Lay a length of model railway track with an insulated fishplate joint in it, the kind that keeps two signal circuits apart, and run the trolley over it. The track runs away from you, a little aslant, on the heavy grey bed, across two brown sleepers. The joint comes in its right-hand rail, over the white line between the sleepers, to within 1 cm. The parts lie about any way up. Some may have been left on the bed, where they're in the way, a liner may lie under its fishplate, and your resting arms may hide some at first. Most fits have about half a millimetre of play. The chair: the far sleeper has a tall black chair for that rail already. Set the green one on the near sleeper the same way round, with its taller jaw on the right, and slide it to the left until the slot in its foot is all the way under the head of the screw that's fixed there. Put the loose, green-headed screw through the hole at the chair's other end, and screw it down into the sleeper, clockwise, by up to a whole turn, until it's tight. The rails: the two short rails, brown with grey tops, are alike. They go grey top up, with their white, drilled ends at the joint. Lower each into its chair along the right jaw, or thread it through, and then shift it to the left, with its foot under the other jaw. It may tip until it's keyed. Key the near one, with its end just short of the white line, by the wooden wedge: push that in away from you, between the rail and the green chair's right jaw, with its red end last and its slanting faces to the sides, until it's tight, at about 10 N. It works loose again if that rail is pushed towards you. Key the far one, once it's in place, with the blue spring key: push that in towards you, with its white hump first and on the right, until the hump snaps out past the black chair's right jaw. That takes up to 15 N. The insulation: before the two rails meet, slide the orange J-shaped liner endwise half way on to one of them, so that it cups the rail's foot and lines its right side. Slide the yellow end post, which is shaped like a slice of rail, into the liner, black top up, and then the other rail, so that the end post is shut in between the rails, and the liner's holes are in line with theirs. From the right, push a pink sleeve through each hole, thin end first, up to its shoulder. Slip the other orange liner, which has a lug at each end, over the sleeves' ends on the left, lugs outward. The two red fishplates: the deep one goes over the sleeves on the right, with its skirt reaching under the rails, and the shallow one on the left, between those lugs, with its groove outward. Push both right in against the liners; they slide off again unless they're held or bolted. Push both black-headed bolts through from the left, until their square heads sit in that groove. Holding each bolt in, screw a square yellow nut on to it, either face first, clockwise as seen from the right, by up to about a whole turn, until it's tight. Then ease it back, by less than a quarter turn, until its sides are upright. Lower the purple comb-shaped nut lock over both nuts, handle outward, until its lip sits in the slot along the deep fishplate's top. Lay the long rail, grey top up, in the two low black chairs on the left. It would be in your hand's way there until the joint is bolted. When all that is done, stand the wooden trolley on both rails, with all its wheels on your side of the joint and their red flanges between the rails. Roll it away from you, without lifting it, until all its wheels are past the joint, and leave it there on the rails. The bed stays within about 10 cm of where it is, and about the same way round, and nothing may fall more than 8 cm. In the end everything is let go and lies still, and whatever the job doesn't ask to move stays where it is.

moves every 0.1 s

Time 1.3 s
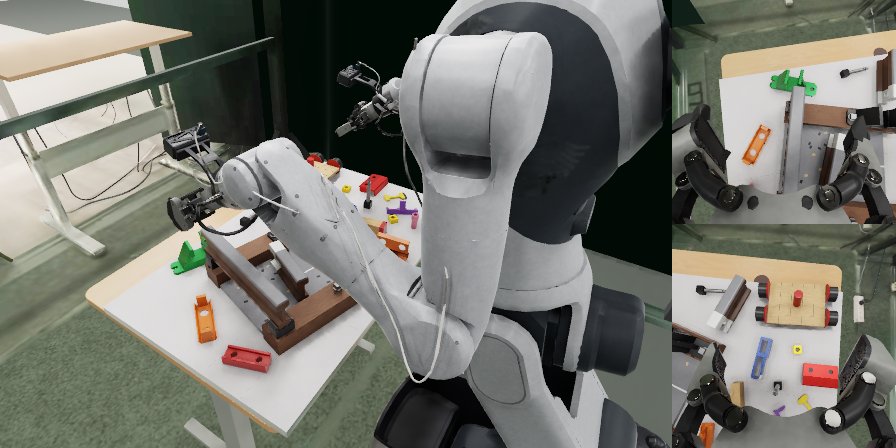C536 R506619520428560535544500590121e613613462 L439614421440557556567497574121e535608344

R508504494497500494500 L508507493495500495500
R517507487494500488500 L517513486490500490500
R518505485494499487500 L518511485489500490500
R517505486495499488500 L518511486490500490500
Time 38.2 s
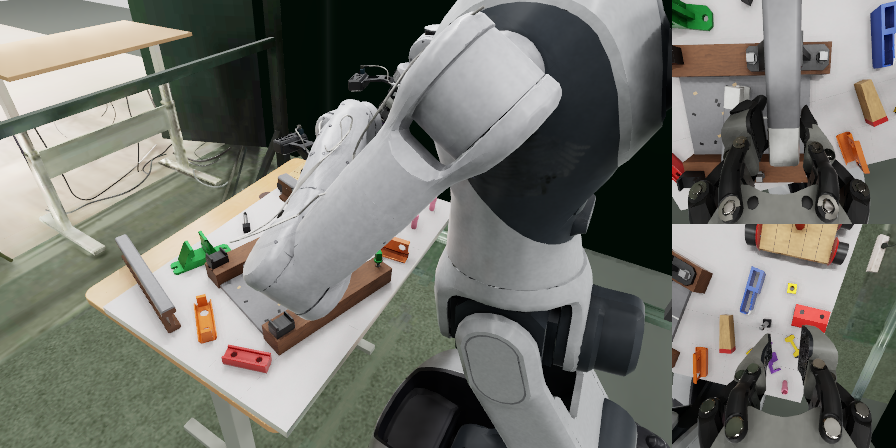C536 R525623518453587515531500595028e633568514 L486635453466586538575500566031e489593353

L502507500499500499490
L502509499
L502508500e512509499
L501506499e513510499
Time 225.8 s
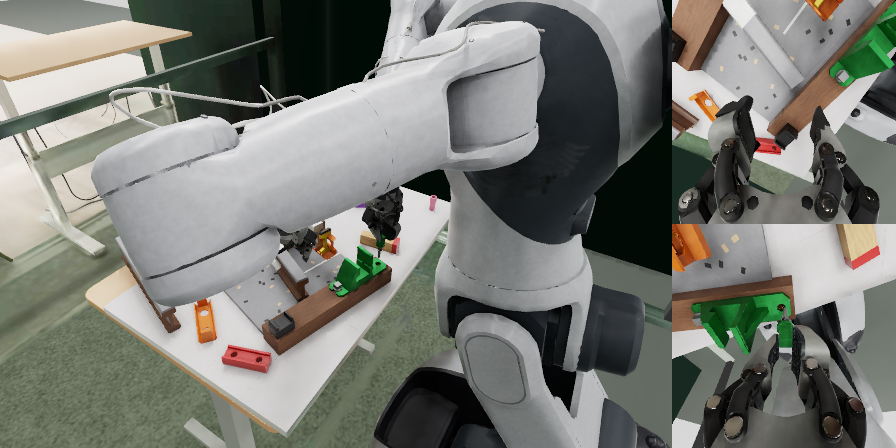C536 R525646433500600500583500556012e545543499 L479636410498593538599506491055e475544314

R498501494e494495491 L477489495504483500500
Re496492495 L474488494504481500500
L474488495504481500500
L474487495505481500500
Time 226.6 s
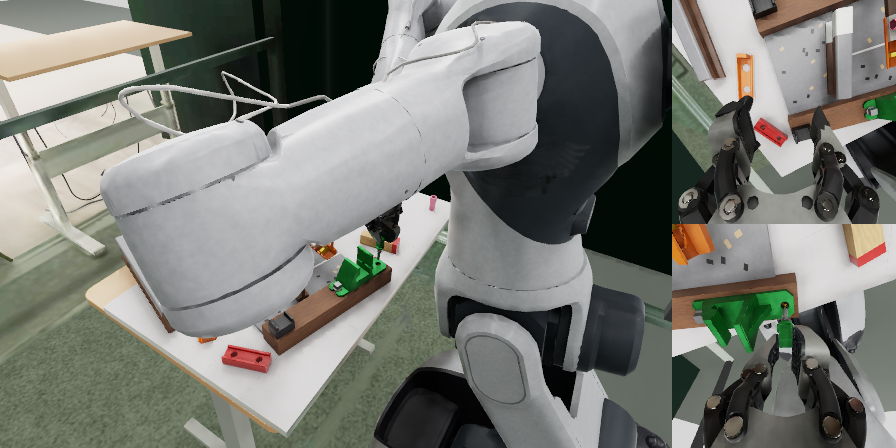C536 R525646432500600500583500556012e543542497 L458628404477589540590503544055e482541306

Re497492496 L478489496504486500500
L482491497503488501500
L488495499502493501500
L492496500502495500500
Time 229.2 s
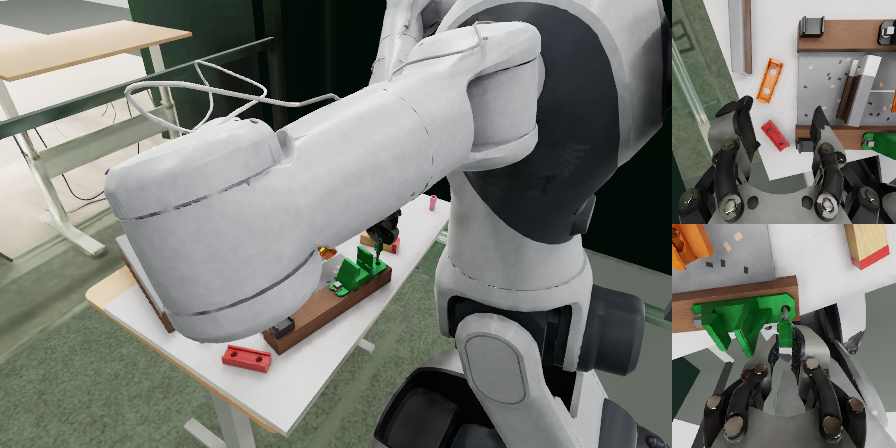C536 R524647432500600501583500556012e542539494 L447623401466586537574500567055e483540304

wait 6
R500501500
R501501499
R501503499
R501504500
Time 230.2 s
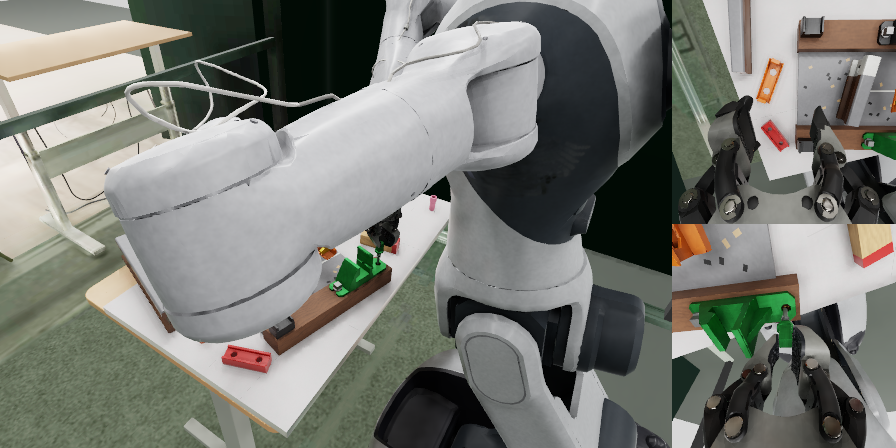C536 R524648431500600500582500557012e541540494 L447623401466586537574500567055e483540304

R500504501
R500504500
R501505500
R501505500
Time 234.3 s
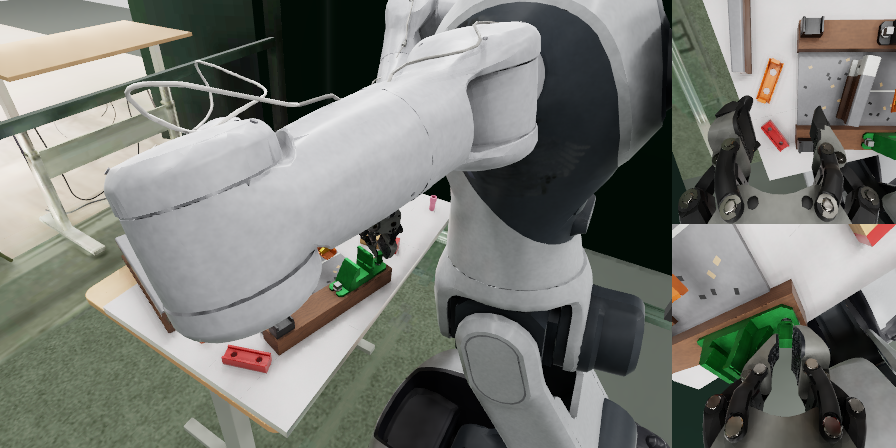C536 R524656432499600500597501525012e543548495 L447623401466586537574500567055e483540304

R500501500500519499490
R500501499499518499490
R500501500499518500490
R501501500500519500490
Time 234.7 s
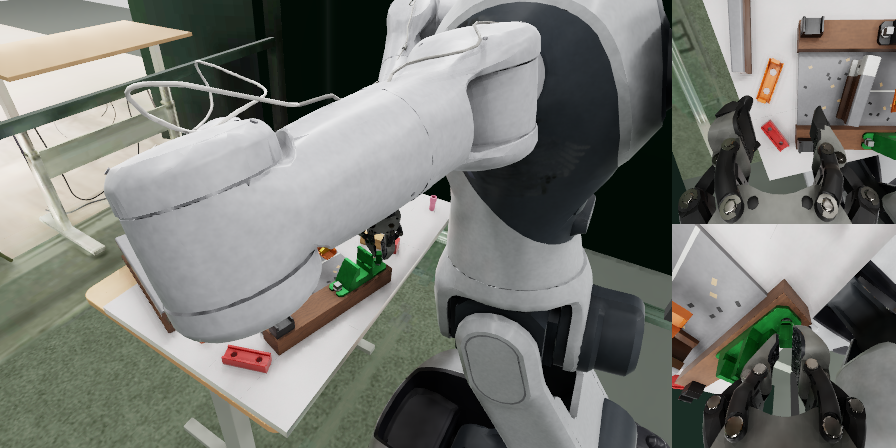C536 R524656432499600500600501498012e544552497 L447623401466586537574500567055e483540304

R501501500500519500490
R501501500499518500490e510518508
R501501500499518499490e512521509
R501502499499519499490
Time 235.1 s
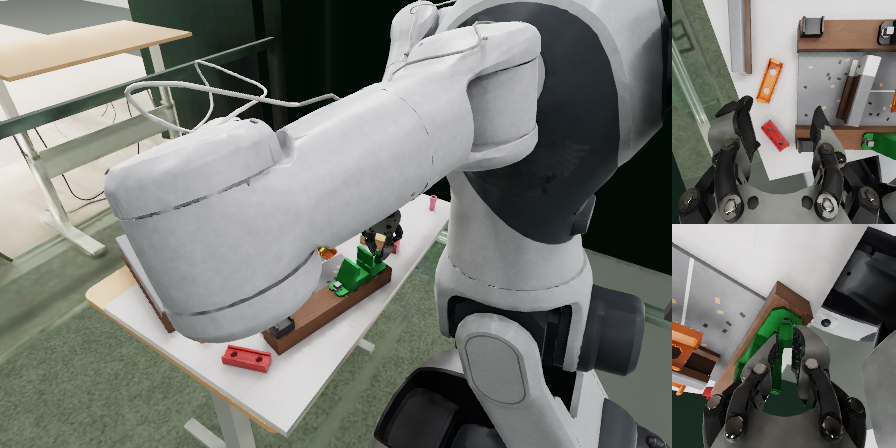C536 R524656432499600500596501471012e547558499 L447623401466586537574500567055e483540304

R501502499499519500490
R501502500499519500490
R501502500499519499490e512520505
R501502499499518499490e512521504
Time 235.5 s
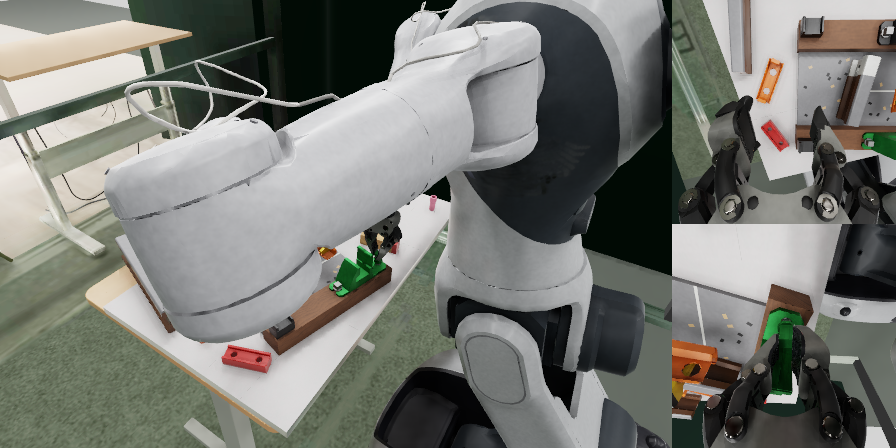C536 R524656432499600500584501446012e550563501 L447623401466586537574500567055e483540304

R502502499499519499490
R502502499499519500490
R502502499499518500490
R502502499499518499490
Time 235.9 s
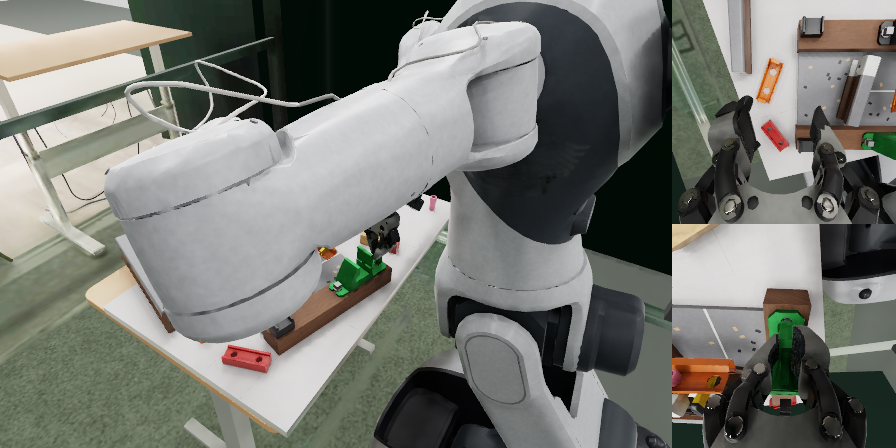C536 R524656432499600500566501425012e553567501 L447623401466586537574500567055e483540304

R502502499499510499490e508513501
R501502499e506509500
R502502499
R502502499
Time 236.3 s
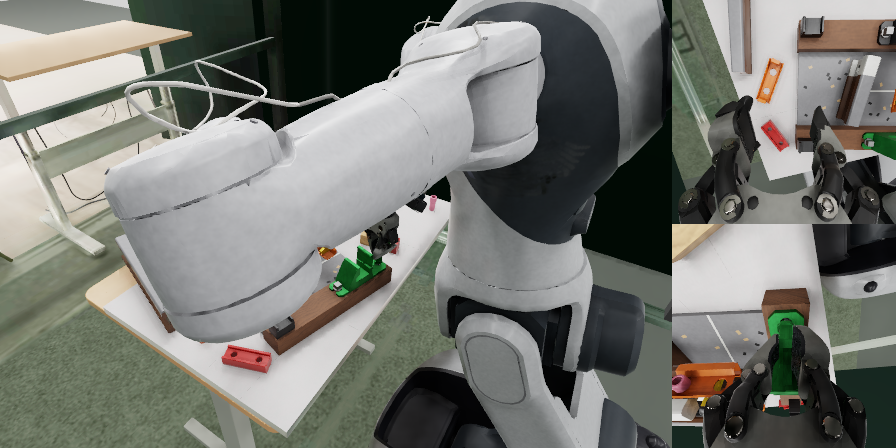C536 R524656432499600500562501421012e555570502 L447623401466586537574500567055e483540304

R502502499
R502502499
R502502499
R502502499
R502502499
R502502499
R502502499
R502502499
R502502499
R501502500500500500514
R500502500500500500512
R501500500500500499510
R500498499
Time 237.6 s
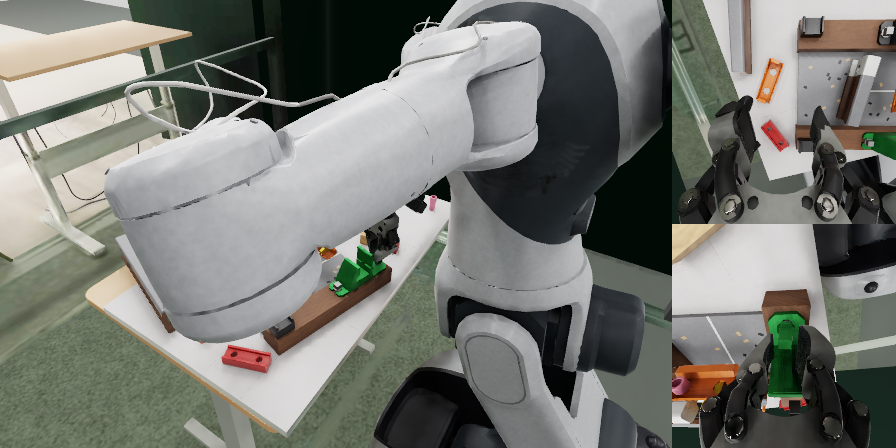C536 R524656433499600500562501421023e555570502 L447623401466586537574500567055e483540304

R500497499500492500500
R500497499500484500500
R499498501500481500500
R499498501500481500500
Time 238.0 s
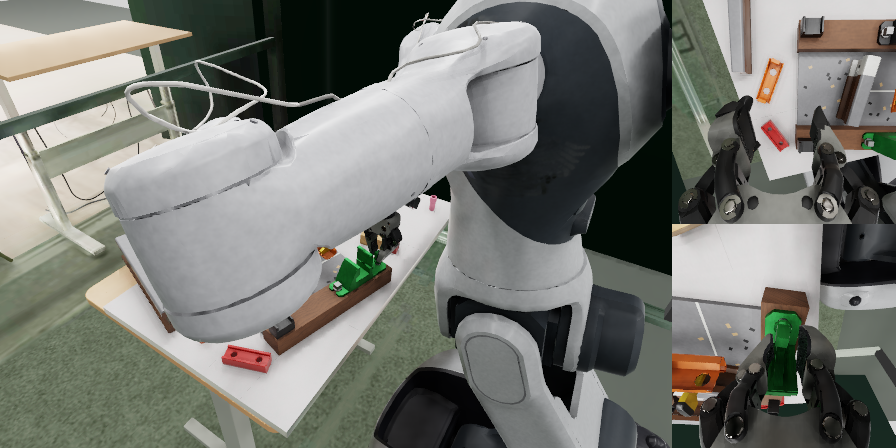C536 R524656432500600499578499437024e553568501 L447623401466586537574500567055e483540304

R498498502500481501500
R498499501500481501500
R499499501501481500500
R499499501501481500500
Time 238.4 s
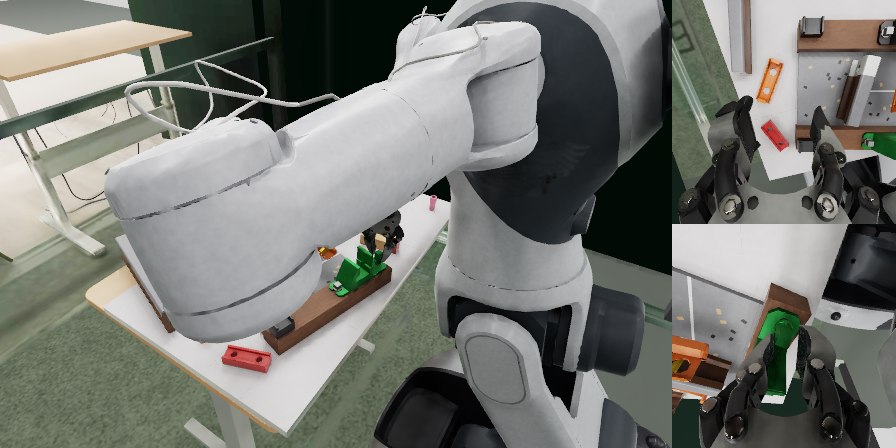C536 R524656432500600499592500462024e551564501 L447623401466586537574500567055e483540304

R498498501500481501500
R499499501500481501500
R499499501500481500500
R499498501500481500500
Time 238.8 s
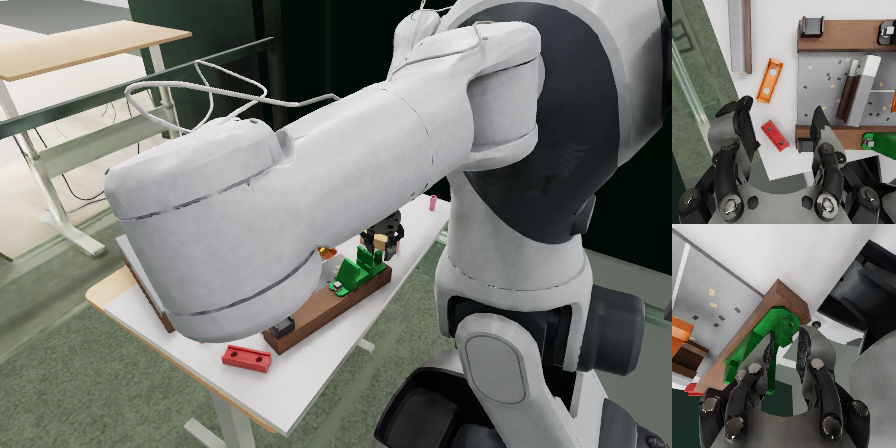C536 R524656432500600499599500490024e549561500 L447623401466586537574500567055e483540304

R498498501501482501500
R499499501501481501500
R500499500500480500500
R500499501500481500500
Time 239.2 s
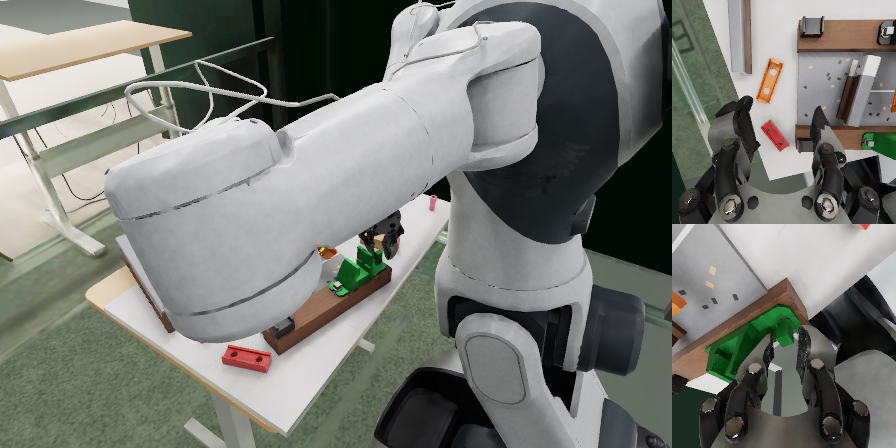C536 R524656431500600499598500518024e547557499 L447623401466586537574500567055e483540304

R499499501500482501500
R499499501501481500500
R500498501501481500500
R498498501500481501500
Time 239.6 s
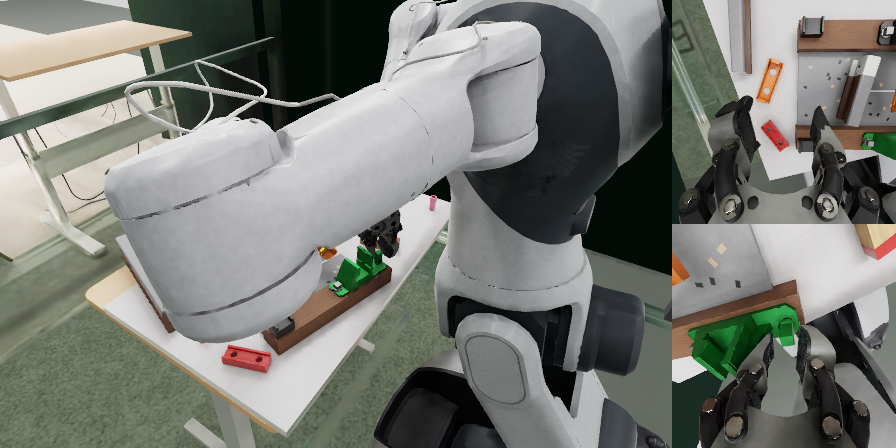C536 R524656431499600499589501545024e545555498 L447623401466586537574500567055e483540304

R500500501500481500500
R500501501501481500500
R499501501501490500494
R499500501500498500494e494487494
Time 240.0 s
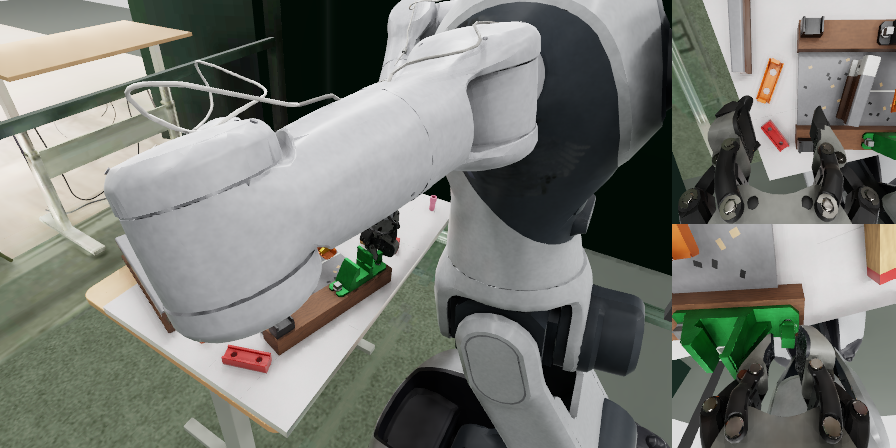C536 R524657431500600499579501561021e544553497 L447623401466586537574500567055e483540304

R500500501500500500478e494488495
R499499503501499500481
R500499501500500500488
R499499501500500500488
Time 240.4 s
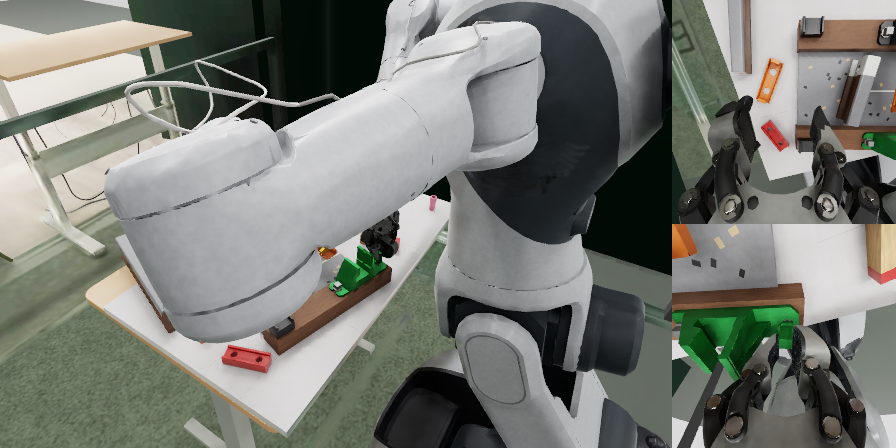C536 R524657431500600499579501562013e543551496 L447623401466586537574500567055e483540304

R499499501500500500488
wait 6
R500500501501508500490
R500500500501516500490
R500500500500518500490
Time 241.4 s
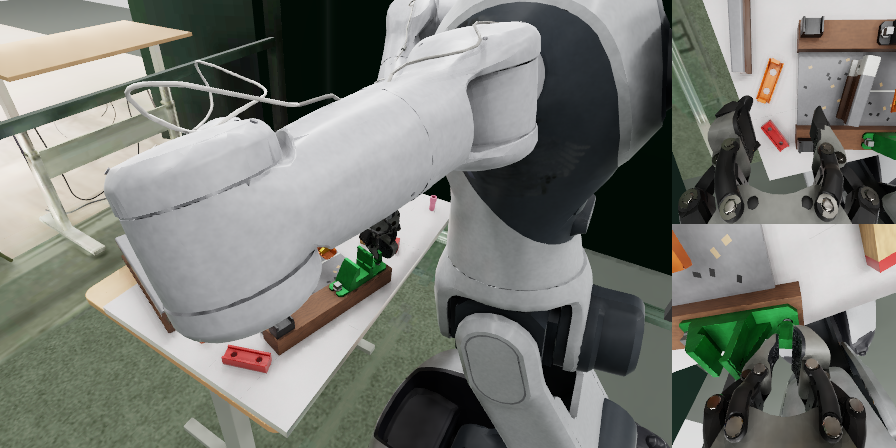C536 R524656431500600499587500549013e543551496 L447623401466586537574500567055e483540304

R500501500500519500490
R500501500500519500490
R500501500500519500490
R500501500500519500490
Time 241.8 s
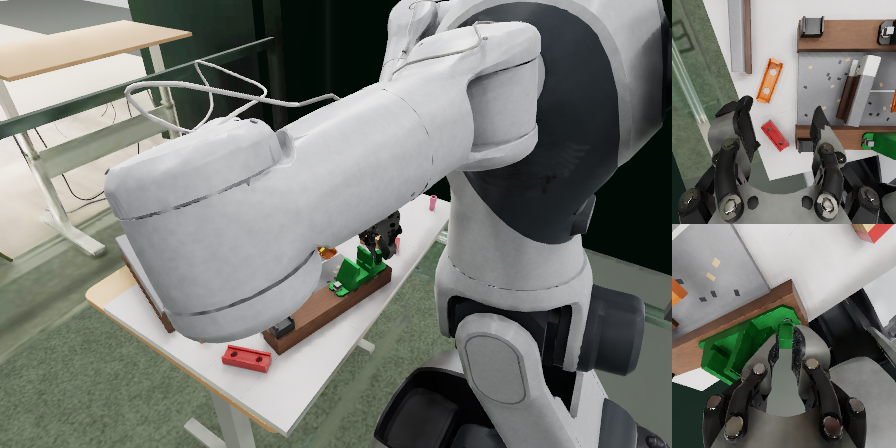C536 R524656432500600499597500523013e545554497 L447623401466586537574500567055e483540304

R500501500500519500490
R501501500500519500490
R501502500500519500490
R501502500500519500490
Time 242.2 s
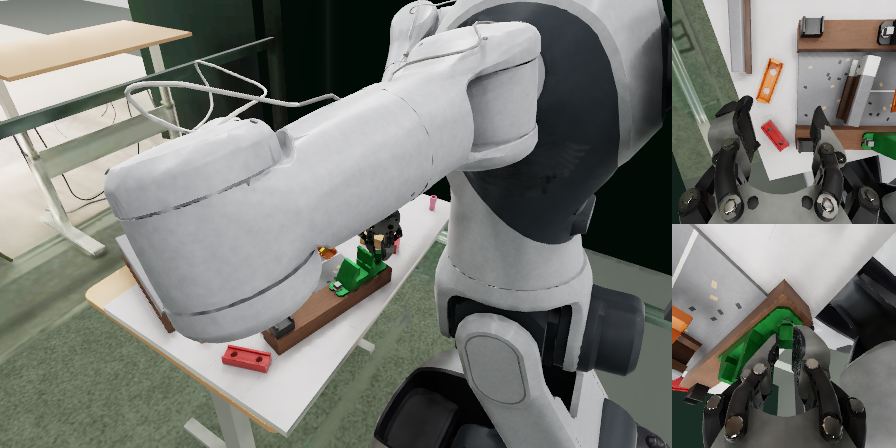C536 R524656432499600500600501494013e547557499 L447623401466586537574500567055e483540304

R501502499500520500490
R501502499500520499490
R501501499499519499490
R501501499499519500490
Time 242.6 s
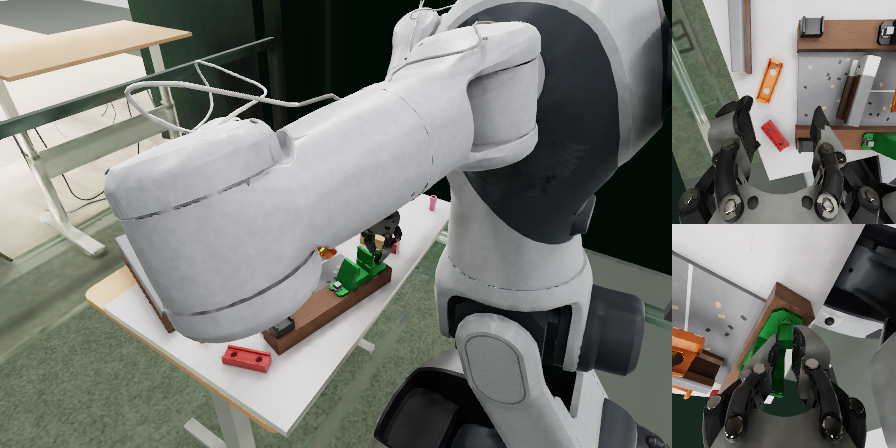C536 R524656432499600500594501466013e549561500 L447623401466586537574500567055e483540304

R501501499499519500490
R501501499500519500490
R501501499500519499490e510517502
R501501499499519499490e511518503
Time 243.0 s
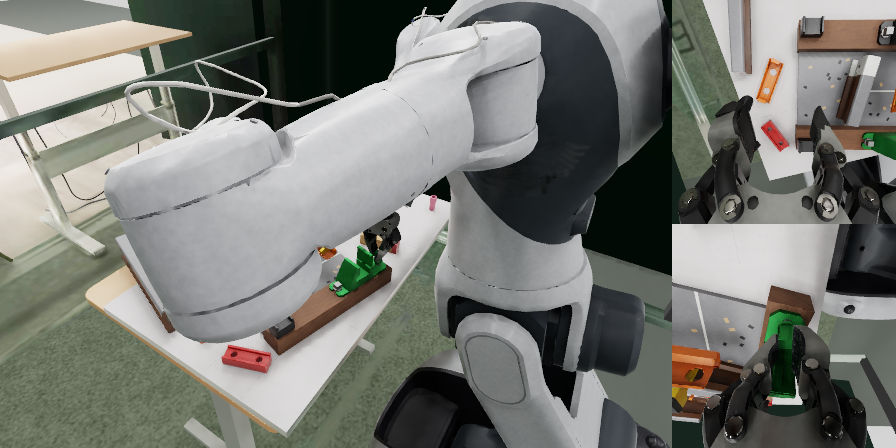C536 R524657432499600500581501441013e552566501 L447623401466586537574500567055e483540304

R501501498499520500490
R501501498499519500490
R501501498499519499490
R501501498499511499490
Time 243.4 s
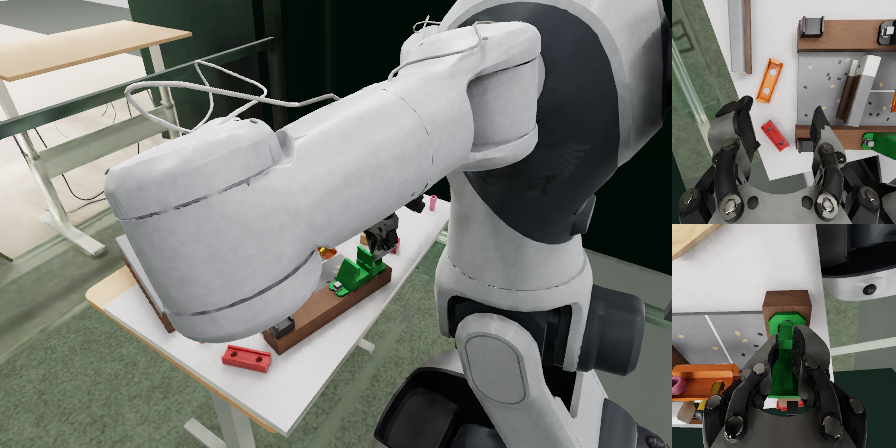C536 R524657433499600500563500422013e554570501 L447623401466586537574500567055e483540304

R501501498
R501500498
R501500498
R501500498
R501500498
R501500498
R501500498
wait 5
R500501499500500500514
R500501500500500500512
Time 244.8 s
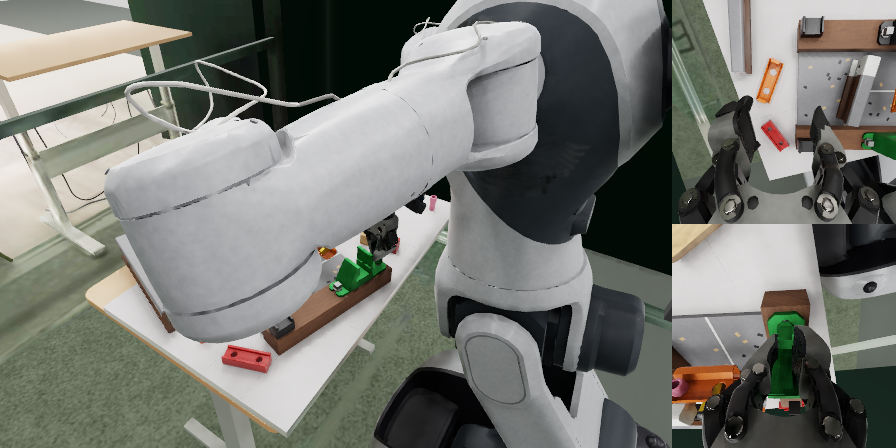C536 R524657432500600499562500421018e555570501 L447623401466586537574500567055e483540304

R500500500500500500509
R500499501
R500498502501492500500
R499498502501484500500
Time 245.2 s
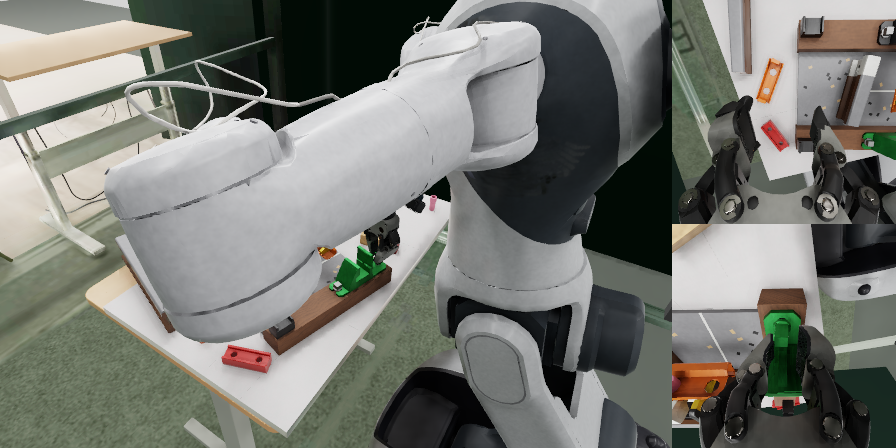C536 R524656431500600498568499427023e554570501 L447623401466586537574500567055e483540304

R498499504501481501500e497494500
R498500504501481501500e497494500
R500501504502481500500
R498500504502481501500
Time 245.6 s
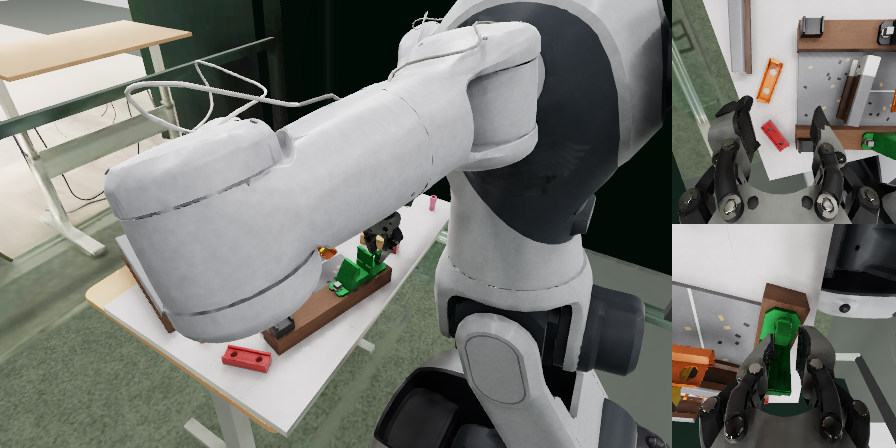C536 R524656431500600499586499449023e552567501 L447623401466586537574500567055e483540304

R498500504501481501500
R498500504501481501500
R498500504502481501500
R498500504502481501500
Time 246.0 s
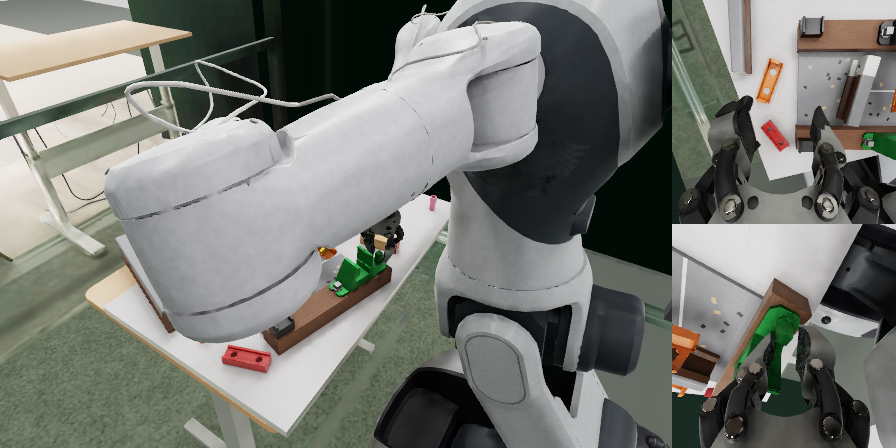C536 R524656431500600499597500476023e550563500 L447623401466586537574500567055e483540304

R498501504501481501500
R498501504501482501500
R498500504501482501500
R498500504501481501500
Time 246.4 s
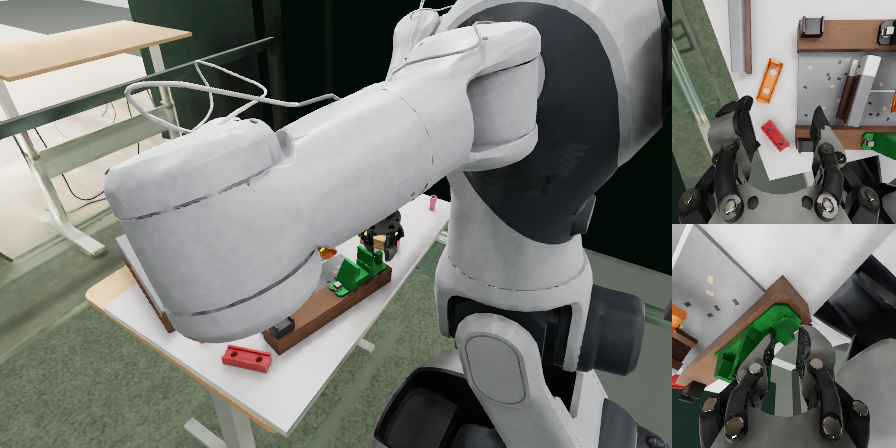C536 R524656431500600498600500503023e549560500 L447623401466586537574500567055e483540304

R498500504502481501500
R498500504502481501500
R498500504501481501500
R498501505501481501500
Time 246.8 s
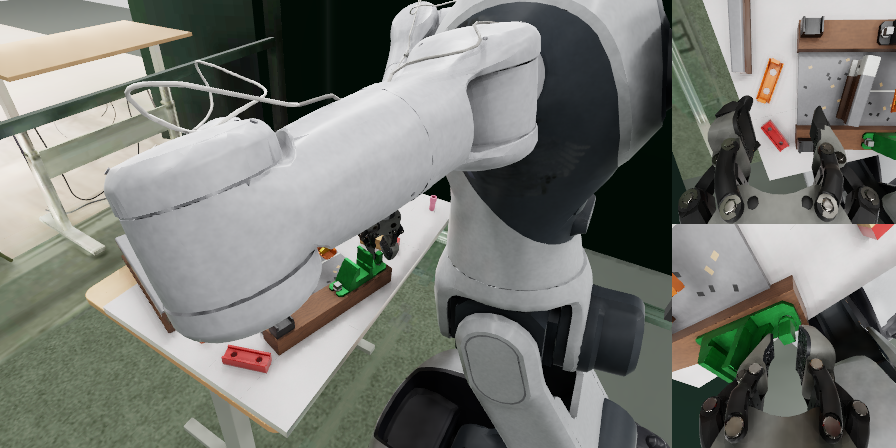C536 R524656431500600498595501532023e547557499 L447623401466586537574500567055e483540304

R498501504502481500500
R498500504502481500500e493489494
R496501504501481501500
R497502505502481501500
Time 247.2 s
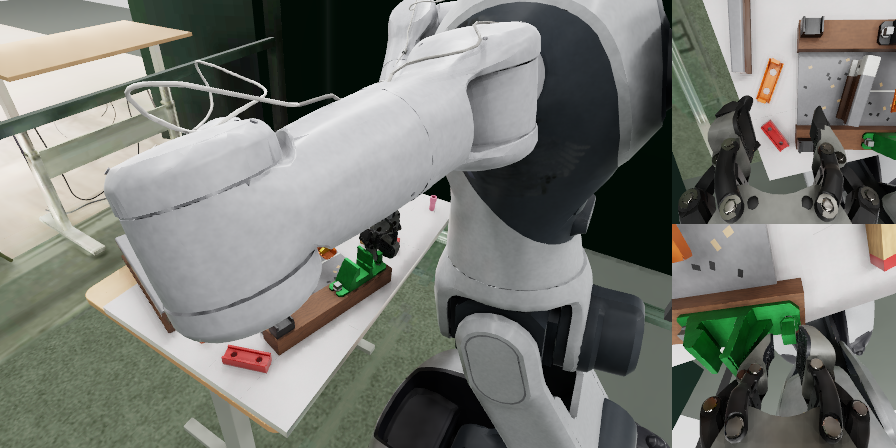C536 R524656430501600498582501557023e545554497 L447623401466586537574500567055e483540304

R498502505502490501495
R498502504501498501495e494488494
R498502504501500501478e495488495
R497500506502499501481
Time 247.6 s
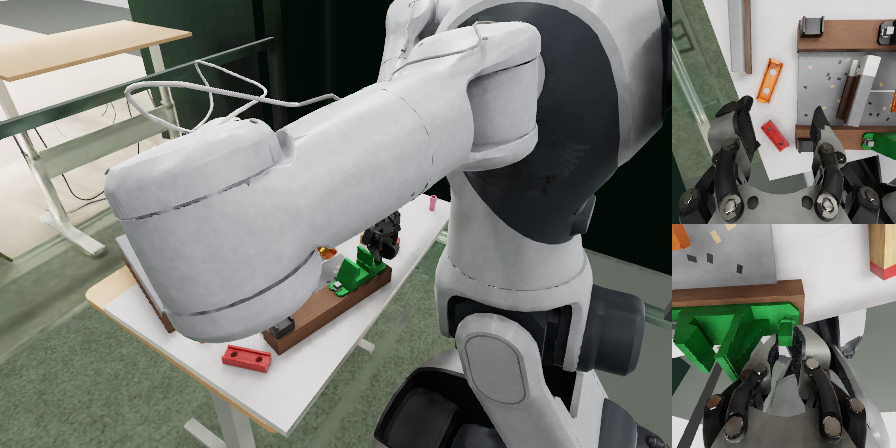C536 R525657430501600498579500562013e543551496 L447623401466586537574500567055e483540304

R496500504501500501488
R496500504501500501488
R496500504501500501488
R496500504
R496500504
R496500504
R496500504
R496500504
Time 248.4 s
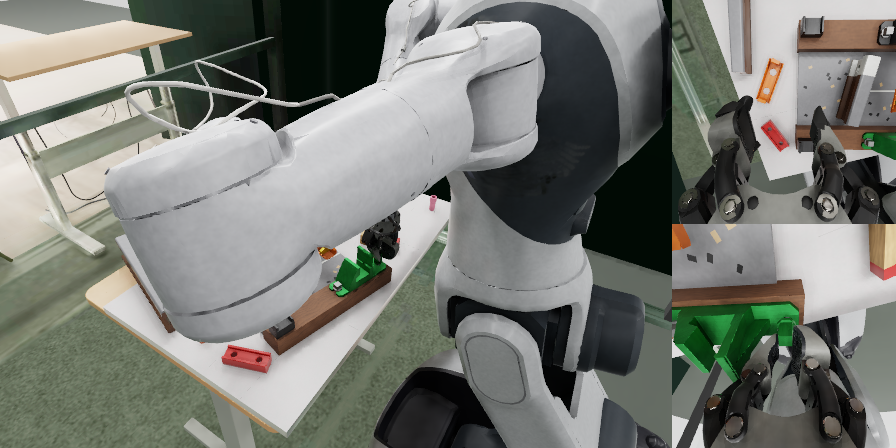C536 R525657430501600498579500562013e543551496 L447623401466586537574500567055e483540304

R496500504
R496500504
R496500504
R496500503
R496500503
R497500503
R497500503
R496500503
R496500503
R497500503
R497500502501509501490
R498500501501517501490
R498500502501518501490
R499500502501519501490
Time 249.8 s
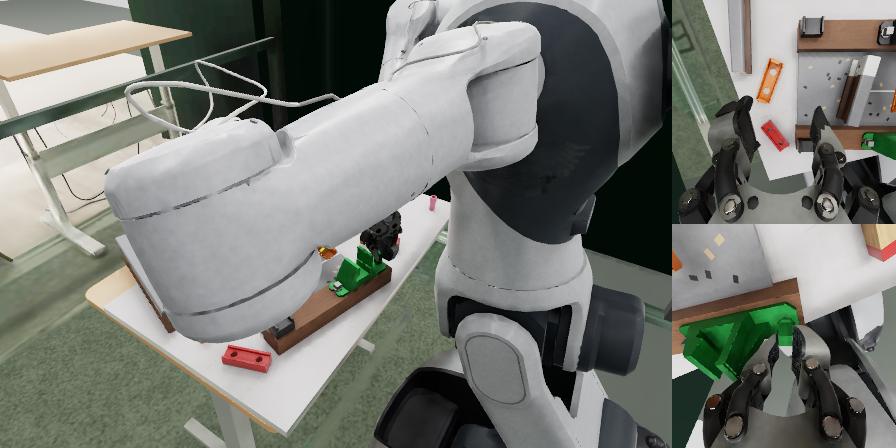C536 R525657431500600499590500543013e544553496 L447623401466586537574500567055e483540304

R499500502501520500490
R499500502500519500490
R499500501500519500490
R500500501500519500490
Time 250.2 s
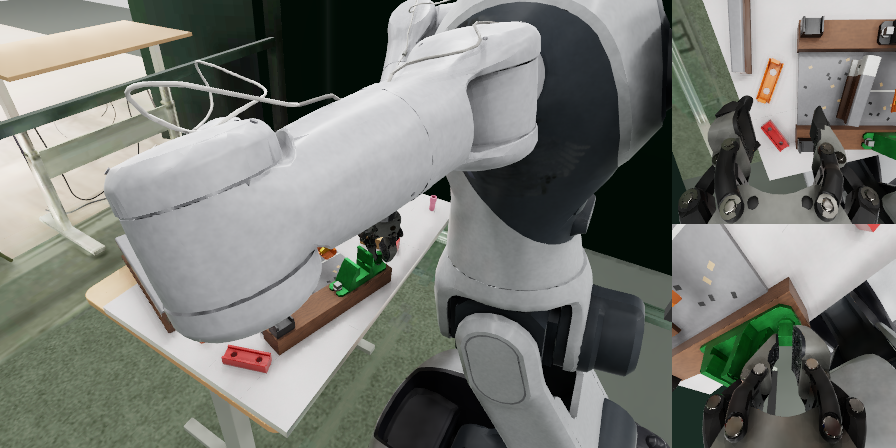C536 R524657431500600499599501516013e545555497 L447623401466586537574500567055e483540304

R500500501500519500490
R500500501500520500490
R501500501500520500490
R501500501500519499490
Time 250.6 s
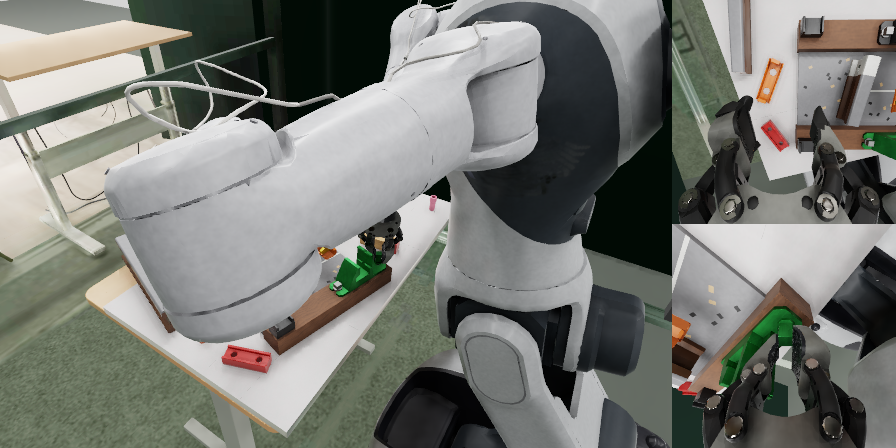C536 R524658431499600500599501487013e547559499 L447623401466586537574500567055e483540304

R501500500500519499490
R501499500500519499490
R502499499499519499490
R502499499499519500490
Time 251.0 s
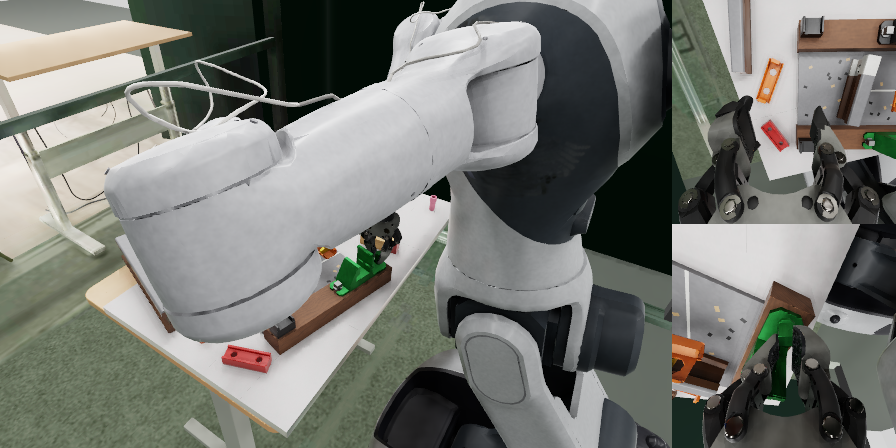C536 R524658432499600500591501460013e549563500 L447623401466586537574500567055e483540304

R502499498499519500490
R503499498499519499490e510516503
R503499498499519499490e511517503
R503500497499519499490
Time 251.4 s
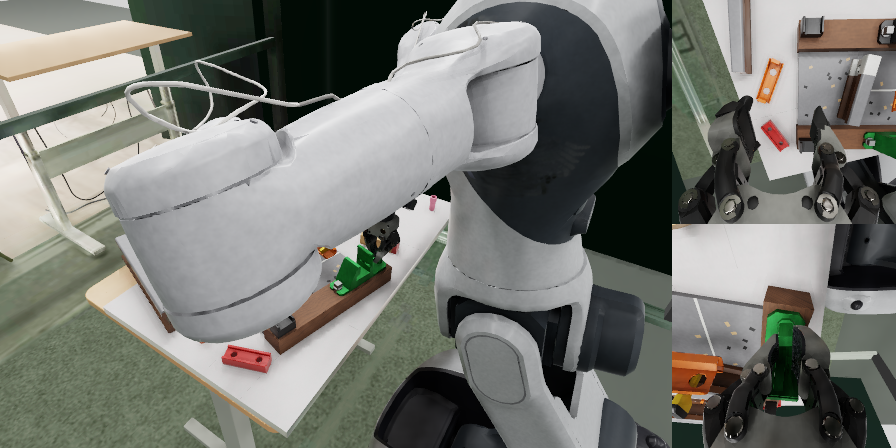C536 R523658433498600501576502435013e553568501 L447623401466586537574500567055e483540304

R503499497499519499490
R503499497498519499490
R503499496498511499490
R504499496499503499490
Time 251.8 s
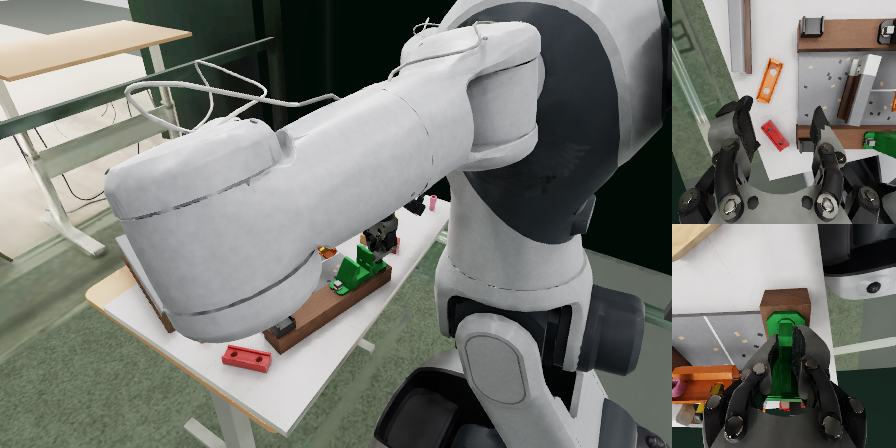C536 R523658433498600501562502421013e554570501 L447623401466586537574500567055e483540304

R504499496
R503499496
R503499497
R503499497
R503499496
R504499496
R503499497
R503499497
R503499496
R504499496
R503499497
R502499498499500499514
R501499498499500499512
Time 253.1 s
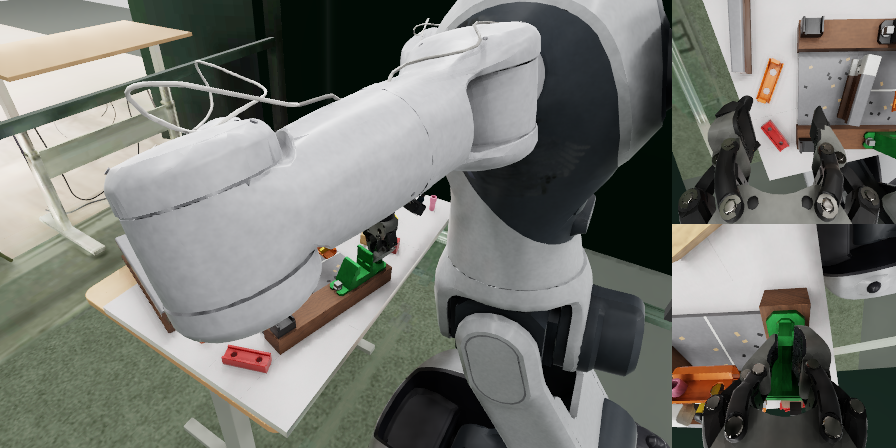C536 R523658433498600501562501421018e554570501 L447623401466586537574500567055e483540304

R501499498499500499509
R502498499
R503498499499492499500
R503498498499483499500
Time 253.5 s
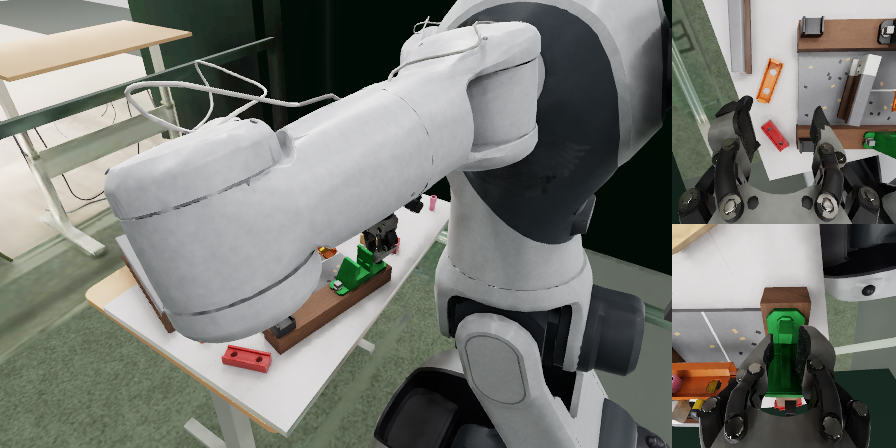C536 R523657433499600500568500427023e554569501 L447623401466586537574500567055e483540304

R502499499500481500500
R502499498500481500500
R502500498500481500500
R502500498500481500500
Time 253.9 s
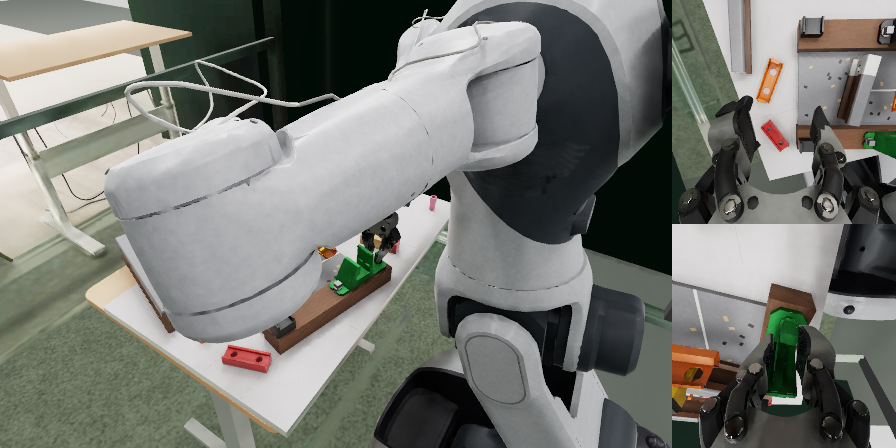C536 R523657433499600500586501449023e552566501 L447623401466586537574500567055e483540304

R502500498500481499500
R502500498500481500500
R502500498500481500500
R503500498499481499500
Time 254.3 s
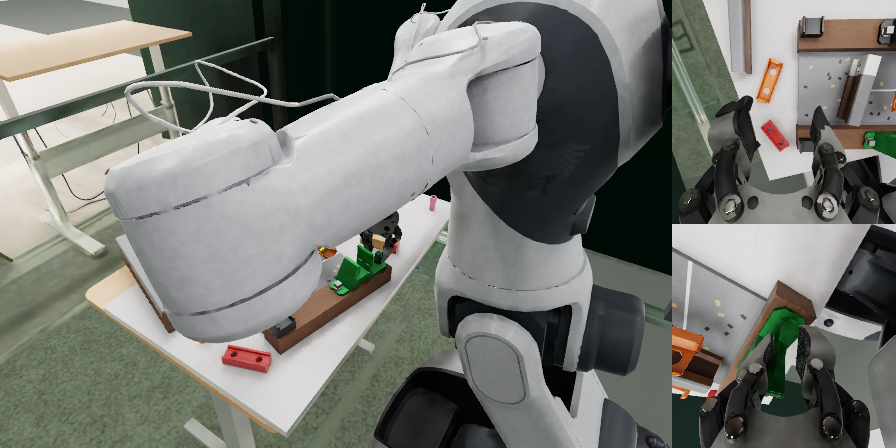C536 R523657432499600500597501475023e550562500 L447623401466586537574500567055e483540304

R502500498499481500500
R501500499500481500500
R502500499500481500500
R501500499500481500500
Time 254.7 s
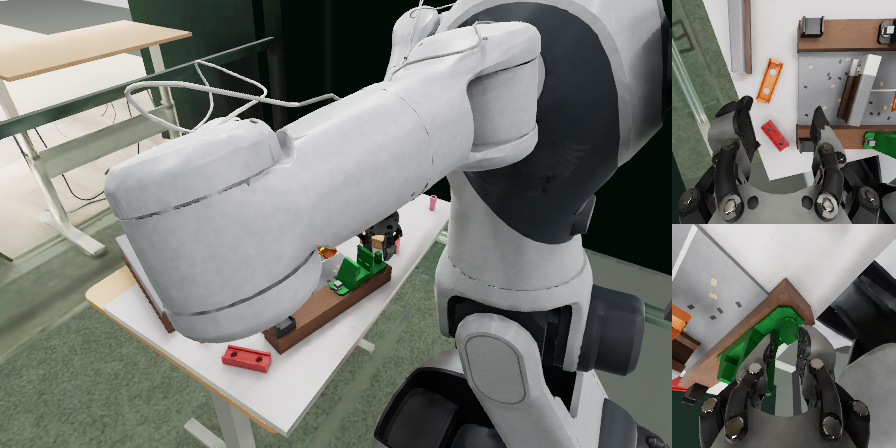C536 R523657432499600499600501504024e548559499 L447623401466586537574500567055e483540304

R501500499500481500500
R501500499500481500500
R501500500500481500500
R501500500500481500500
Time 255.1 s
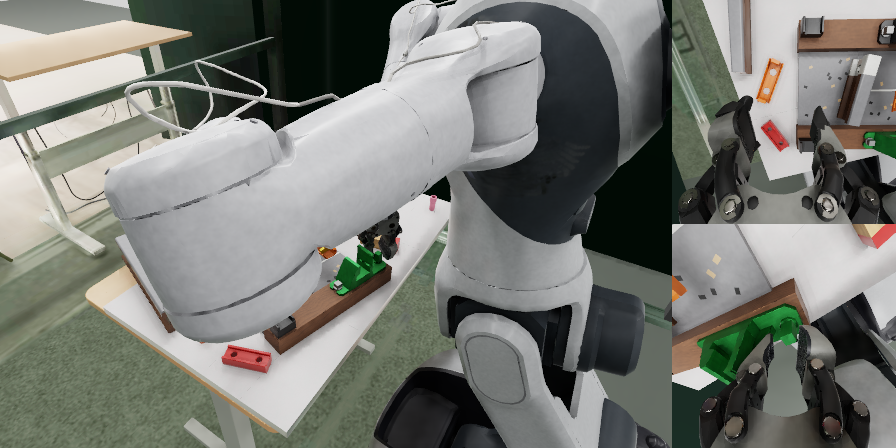C536 R523657432500600499595501532024e546556498 L447623401466586537574500567055e483540304

R500500500501482500500
R500500499501482500500
R501501498500481500500
R502501498499481500500
